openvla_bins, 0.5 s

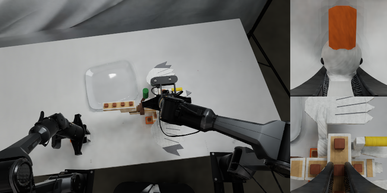R 72 11 720, 1 -11 99, 100 -9 -2, 13. L -251 177 831, 23 39 89, -16 -89 43, 26. Camera 840, -6 -40 -92

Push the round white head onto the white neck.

128 128 128 128 128 128 0 130 123 130 123 100 67 0
